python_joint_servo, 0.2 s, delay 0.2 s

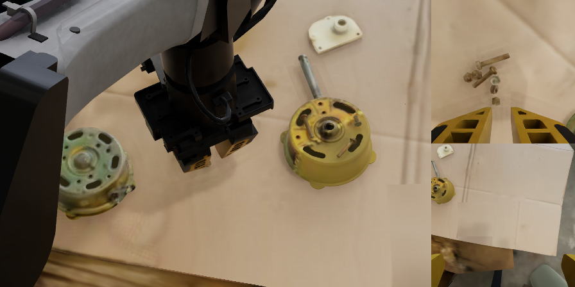R joints -13 78 97 -83 -6 -11, 278 -273 310, 46 1 -89, 0 -100 -1, 94. L joints -25 129 101 -62 1 -53, 391 48 29, 0 0 -100, 47 -88 0, 13. Camera -5 -12 705, 51 7 -86, 4 -100 -6
right.servo_j([-0.221, 1.353, 1.699, -1.454, -0.107, -0.191])
right.gripper.move(0.094)
left.servo_j([-0.431, 2.249, 1.763, -1.085, 0.011, -0.924])
left.gripper.move(0.013)

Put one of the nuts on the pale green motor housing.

left.servo_j([-0.402, 2.257, 1.760, -1.085, 0.015, -0.924])
